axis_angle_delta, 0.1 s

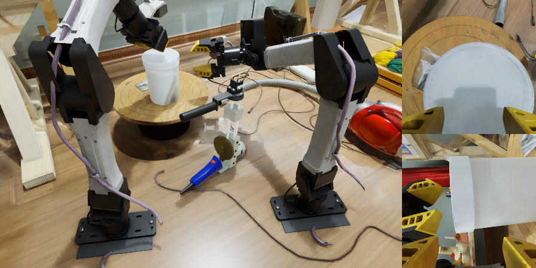R 368 12 282, 12 99 -10, -4 -10 -99, 52. L 371 133 329, 47 -34 -81, -58 -81 1, 46. Camera -339 86 615, 74 -10 -67, -13 -99 0

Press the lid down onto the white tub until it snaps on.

right position: 0.0 0.0 0.0; gripper: 5.2
left position: 0.8 -0.8 -1.7; rotation: 0.54 0.82 0.21 2.4; gripper: 4.7
